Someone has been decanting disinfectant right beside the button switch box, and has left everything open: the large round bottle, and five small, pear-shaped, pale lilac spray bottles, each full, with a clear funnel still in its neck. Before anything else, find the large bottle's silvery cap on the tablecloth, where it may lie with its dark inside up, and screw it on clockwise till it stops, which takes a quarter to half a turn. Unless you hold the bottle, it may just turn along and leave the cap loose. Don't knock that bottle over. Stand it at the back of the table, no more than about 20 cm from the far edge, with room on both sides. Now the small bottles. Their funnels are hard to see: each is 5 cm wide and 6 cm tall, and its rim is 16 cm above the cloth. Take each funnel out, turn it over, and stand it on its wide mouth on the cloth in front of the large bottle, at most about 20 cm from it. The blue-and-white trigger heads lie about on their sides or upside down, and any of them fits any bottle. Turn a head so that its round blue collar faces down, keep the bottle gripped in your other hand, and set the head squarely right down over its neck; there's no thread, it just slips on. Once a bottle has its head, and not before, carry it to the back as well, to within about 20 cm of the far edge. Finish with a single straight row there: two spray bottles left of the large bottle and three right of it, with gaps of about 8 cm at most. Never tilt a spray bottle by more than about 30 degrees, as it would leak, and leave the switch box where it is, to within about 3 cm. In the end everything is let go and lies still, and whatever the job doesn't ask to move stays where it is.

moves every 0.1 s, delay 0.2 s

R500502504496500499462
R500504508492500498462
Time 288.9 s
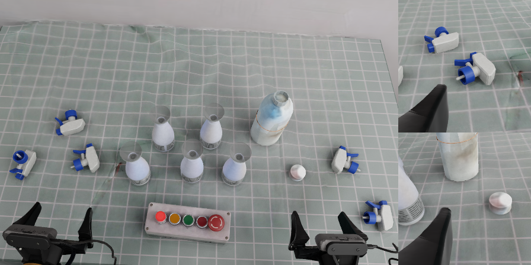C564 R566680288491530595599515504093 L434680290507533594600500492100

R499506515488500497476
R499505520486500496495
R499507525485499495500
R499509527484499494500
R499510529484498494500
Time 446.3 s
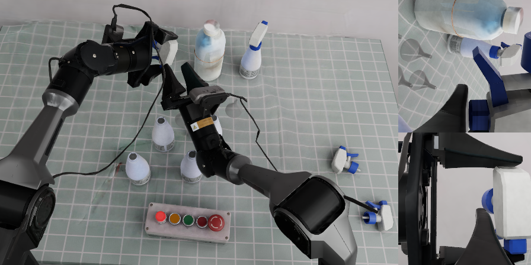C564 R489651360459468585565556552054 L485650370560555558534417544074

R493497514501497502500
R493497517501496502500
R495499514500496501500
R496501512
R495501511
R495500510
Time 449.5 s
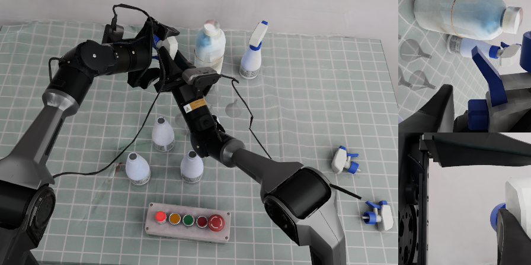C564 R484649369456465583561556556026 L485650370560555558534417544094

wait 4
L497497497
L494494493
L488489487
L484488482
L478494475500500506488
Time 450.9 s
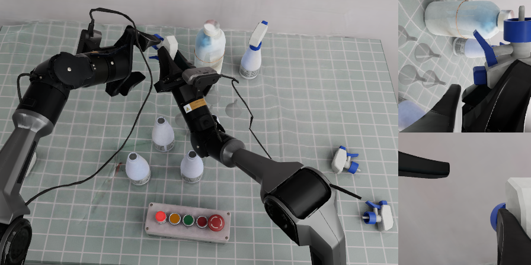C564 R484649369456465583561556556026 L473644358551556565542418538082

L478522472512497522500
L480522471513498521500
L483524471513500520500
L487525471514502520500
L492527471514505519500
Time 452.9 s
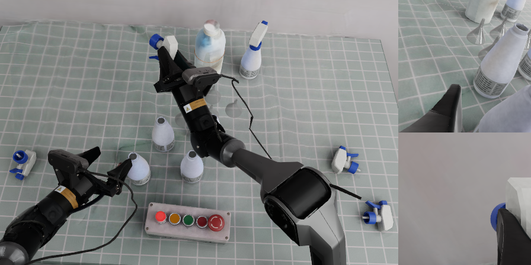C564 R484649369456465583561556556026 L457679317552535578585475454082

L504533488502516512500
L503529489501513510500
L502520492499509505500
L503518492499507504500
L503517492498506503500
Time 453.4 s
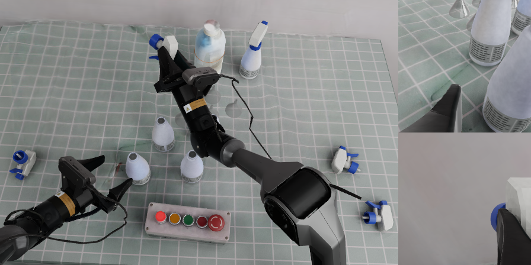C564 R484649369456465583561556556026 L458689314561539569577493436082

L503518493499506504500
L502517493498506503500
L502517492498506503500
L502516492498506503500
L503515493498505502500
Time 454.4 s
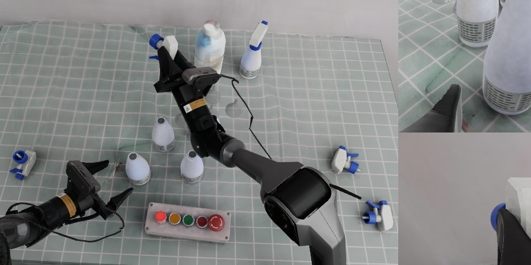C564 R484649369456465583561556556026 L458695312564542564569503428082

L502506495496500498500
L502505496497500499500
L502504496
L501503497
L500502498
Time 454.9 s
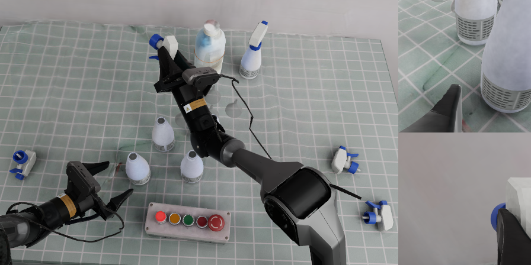C564 R484649369456465583561556556026 L458696312565543563569501428082

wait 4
R498501496498499496490 L501501501
R496503493496497493490 L502501502
R493505487493495487490 L503502504
R490506482491493483490 L504502505
R489508479490492480490 L504503506
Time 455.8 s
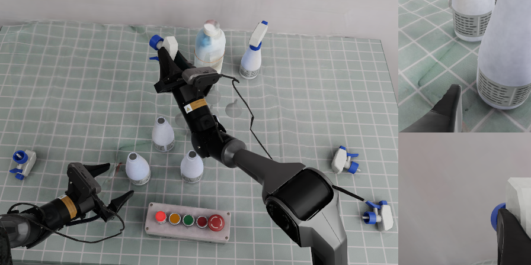C564 R484649368452472583563555555026 L459697311565543562569499428082

R488509478490492479490 L504503507
R487510476490491479490 L504502508
R487511475490491479490 L503502509
R488512474490491479490 L503501510
R488512473490491479490 L503501510502500501500
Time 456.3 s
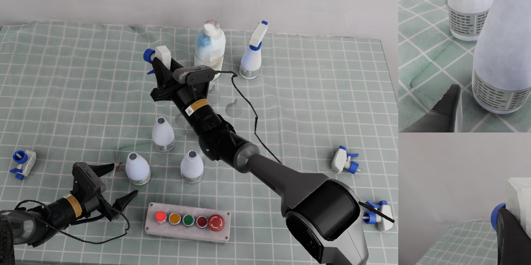C564 R480651360440497580570546555026 L461699312565544562570497428082

R489512473490492479490 L504501510
R490511473490492479490 L504501510
R490508473490492479490 L504501510
R491506473491492480490 L504500510
R491506472491492480490 L504500510
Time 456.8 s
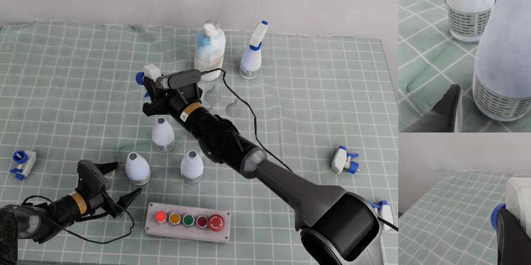C564 R476655350434526571575535556026 L463701314565544562570497428082

R492507471491493479490 L505500510
R492508470491494479490 L505500510
R494508470491495480490 L505500510
R495508470491495480490 L504500510
R495509470491496480490 L504500510
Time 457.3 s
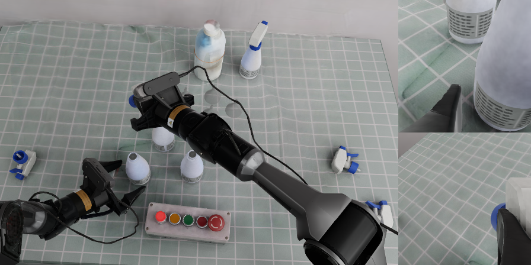C564 R471658340438552559577523560026 L465702316565544562570497428082

R495511470491495479490 L505500510
R495515470491495478490 L505500511
R496516471491496478490 L505500510
R497515474492496480490 L504499510
R499513478494497483490 L504498509
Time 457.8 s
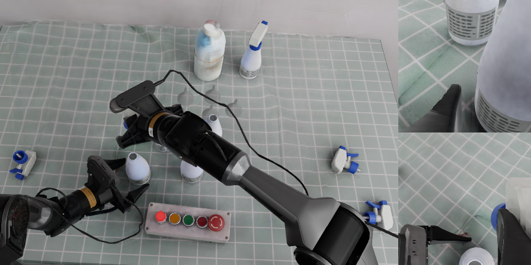C564 R468660329449571549577512563026 L466703317565545561570497428082

R500512482495498486490 L503498508
R501510485496498488490 L503498507
R501509488497498490490 L502497507
R502507489498499491490 L502497507
R502507490498499492490 L502497507
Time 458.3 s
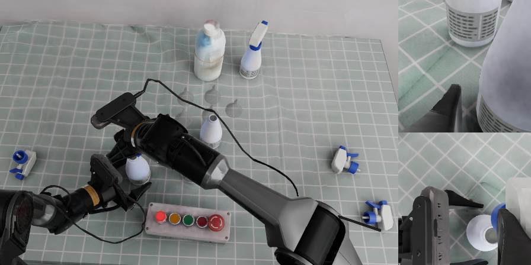C564 R466664322460582541576504565026 L467704319565545562570497428082

R501507490498499492490 L503498506
R501506491498499493490 L503497506
R502505493498499494490 L502497506
R503504496499500496490 L501496506
R503503497499500497490 L501496506
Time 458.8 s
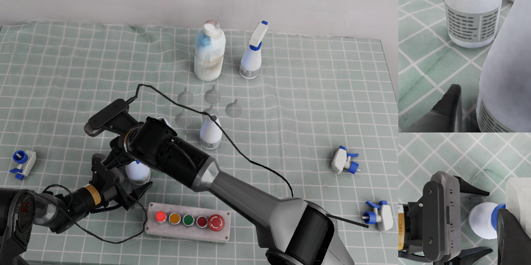C564 R465665320465585538575501566026 L468704319565545562570497428082

R503502498 L501496506
R503502497 L501497504
R503502498 L500498502
R502502498 L500499501500501500464
R501501499 L500499501500501499464
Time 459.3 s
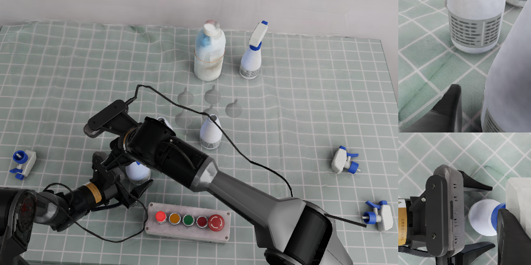C564 R466665319466586538575501566026 L468704320565544562570499428082

L500499500500500499478
L500500499500500500491
L500500499500500500491
L499500499500500500491
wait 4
R502501501
R504501502499500499490
R504505502
R503509502
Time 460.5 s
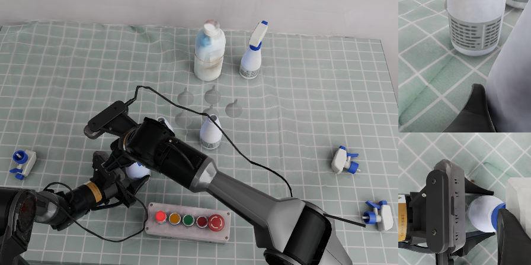C564 R466666319467587537575500567026 L468704321565544562569500428055

R502511501
R501512502
R500510502
R500508502
R500507503
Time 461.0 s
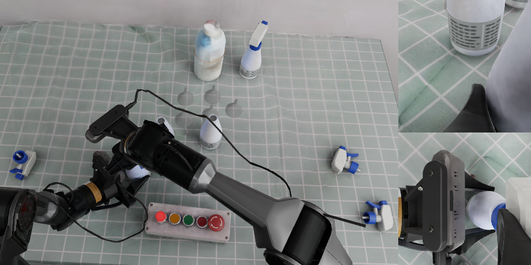C564 R467670318468588536574499567026 L468704320565543562569500428055

R501507503
R501507503
R501508503
R501507503
R502509503
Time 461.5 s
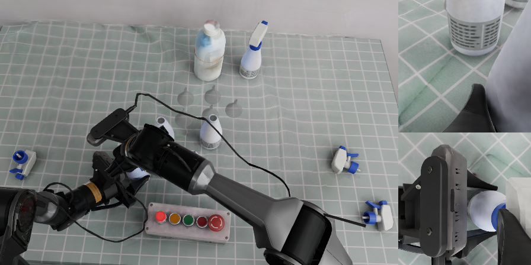C564 R466672319468587536573499568026 L468704320565543562569500428055

R502510502
R502510502
R502507502
R502505502
R502504502
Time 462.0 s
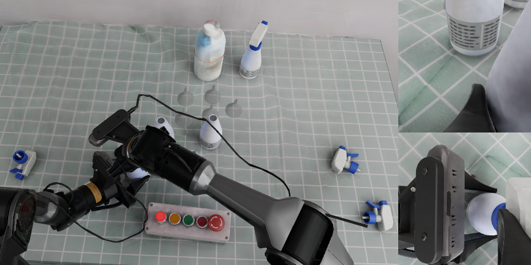C564 R467673319468587537574499568026 L468704320565543562569500428055

R502504502
R502504502
R501503501
hold
hold
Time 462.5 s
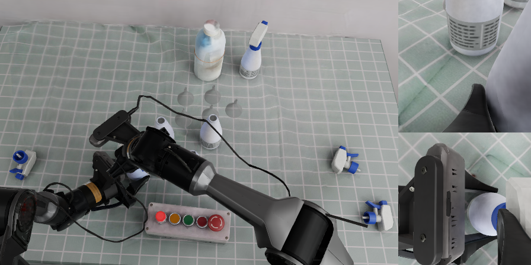C564 R467674319467587537574499567026 L468704320565543562569500427055

hold
hold
R501500500500501500520
R501500500500501500520
R500500500500500500514
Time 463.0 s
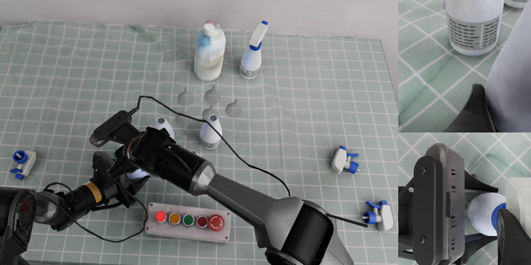C564 R467675319468587537575500566037 L468704320565543562569500427055

hold
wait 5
R502494498
R503490496
R507483493
R510477491
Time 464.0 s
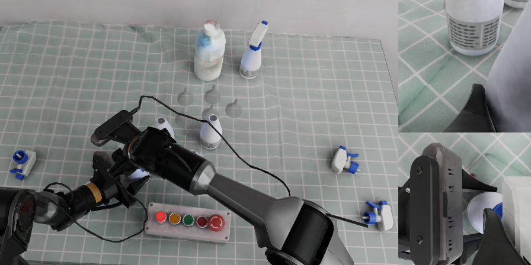C564 R467674319467587537575500566044 L468704320565543562569500427055

R517473490499499499540 L501495500
R521470489499499499540 L501491499
R531474493497497499538 L498484506500498500490
R538480496496497498519 L495477514501496499490
R537489498495497497507 L494474518503495499490
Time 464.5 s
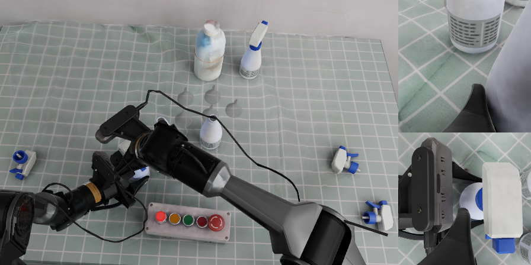C564 R475662317467587537574500567092 L468703320564547561570498429055

R539498499495496496500 L491472529505491499490
R541503500495495495500 L488473538505488499490
R537505500495495496500 L488475539505487499490
R537506500495496496500 L490472542505486498490
R539508501495496496500 L492470543505486498490
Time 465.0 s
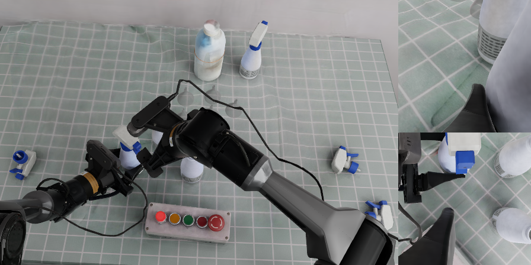C564 R490660318468589532572500570096 L463698329555548568578498438055

R536508500495496496500 L494470541505487498490
R536510501495495496500 L497467542505487498490
R536511501495495497500 L500466543505487498490
R535512501496495497500 L503465542505488498490
R536513501496496497500 L505465543505489498490
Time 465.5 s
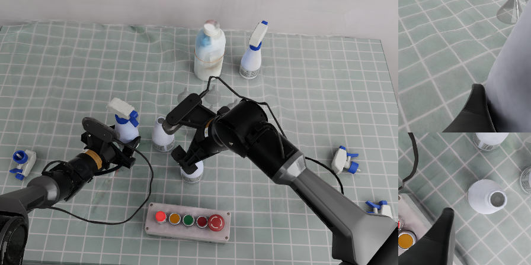C564 R505663320471592527569500573096 L461692343541548578589499454055

R536513501496495497500 L508467543505490499490
R533513501496496497500 L509470541504492499490
R534514502496495497500 L512472541504493499490
R537515502496496497500 L514472542505494499490
R533514501496496498500 L514474538505495499490
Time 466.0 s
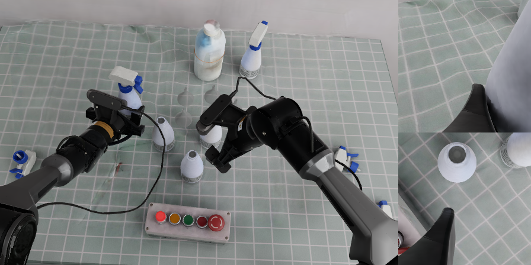C564 R520667322474594522566500575096 L463684358530547583594499467055

R533514500496496498500 L516476538505496499490
R535515501497495498500 L517477539505497499490
R532514501497496498500 L516478535505498500490
R533514501497496498500 L516479535505499500490
R534515502497496498500 L517480536505500500490
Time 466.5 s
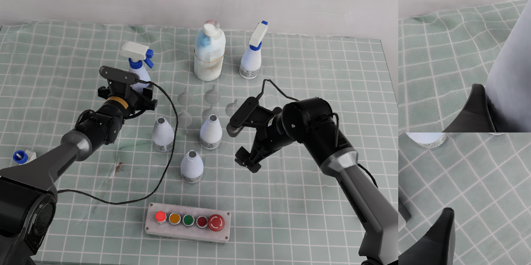C564 R536673324477596518562500578096 L468681372524547585596499474055

R531514502497496499500 L516481534505500499490
R532514502497496499500 L516482533505501499490
R533516503496496499500 L516483533505502499490
R530517502496496498500 L514483531505502500490
R531519502496496498500 L514485530505503500490
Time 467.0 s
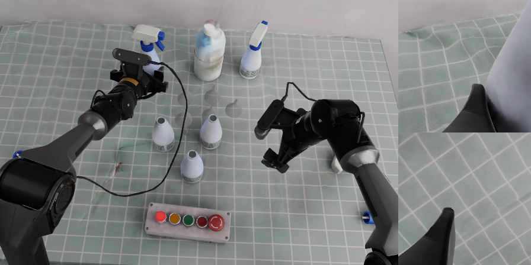C564 R551677326480597517560499580096 L474681385524547585596499473055

R533520501495496498500 L513487530505504500490
R531518502496496499500 L511487528505503500490
R531519502496496499500 L509490527505504500490
R533519502496496499500 L508492526505506500490
R530518502497496499500 L506491524505506499490
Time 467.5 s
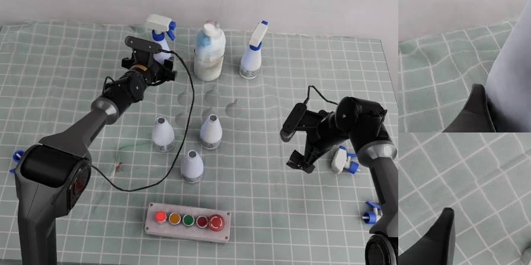C564 R565683327483598513556499583096 L479685394528548583595498469055

R531519503497496499500 L503495523506507499490
R533519504498496499500 L502499523507508498490
R531518504498497499500 L502498521507508498490
R532517506498497499500 L502504519506510498490
R532516507499497499500 L502507516505511499490
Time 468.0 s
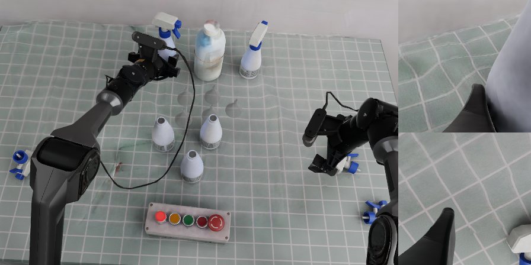C564 R580690328485599509553500585096 L481692402536548580592498460055

R532515506499496498500 L503507513506511499490
R521510504499497499500 L504499509505508498490
R517509503499497499500 L505493507506506498490
R515508503 L506488506506504498490
R516508503499498499500 L506487506506503498490
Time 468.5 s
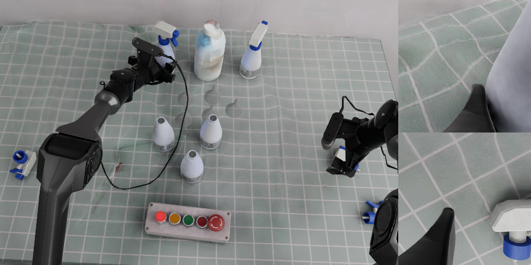C564 R591695329487599507550501587096 L480703405543547577588498452055

R514507503 L505489505505503498490
R511506502 L505491504504503498490
R510506502 L505492503503503498490
R509506502500498500500 L505494503503502499490
R509506502 L505496503503502499490
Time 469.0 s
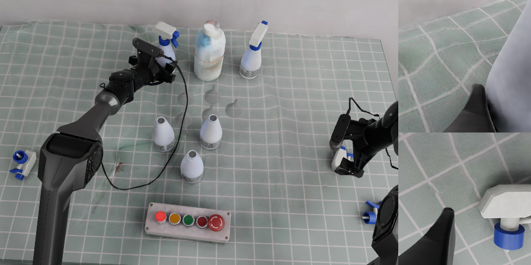C564 R596697329487599507549500587096 L480703406544546577587499451055

R508505502 L505498503502502499490
R506504502499499500500 L505498503502502499490
R503503501 L504498502502502499490
R501502501 L504498501502502499490
R500502500 L505498501501502499490
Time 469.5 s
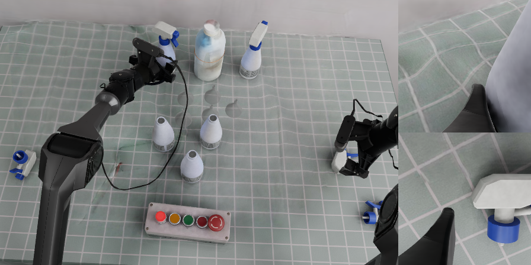C564 R599699330488599507548500588096 L481703406544545578587499451055

R500502500 L505497501
R500502500 L504498501
L504498500
L504498500
L503498500
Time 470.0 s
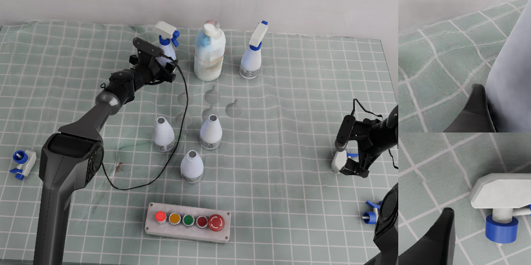C564 R599699330488599507548500588096 L481703407545544578587499451055

L502498500
hold
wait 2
R499510501499499500500
R498519501498499500500
R497523502
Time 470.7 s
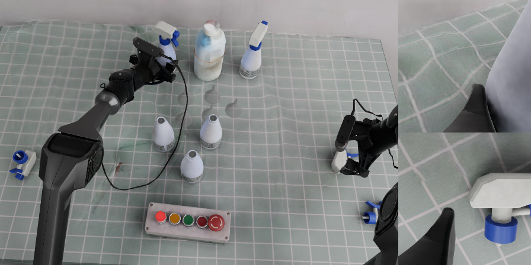C564 R599700330488599506548501588096 L481703407545544578587499450055

R497517501
R496515500
R496514500
R495514500
R495513500499499501500
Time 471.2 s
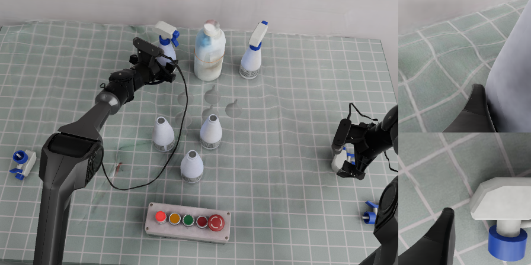C564 R599706331488599505548502588096 L481703407545544578587499450055

R495512500
R495512500
R495511500
R495510500
R495507499
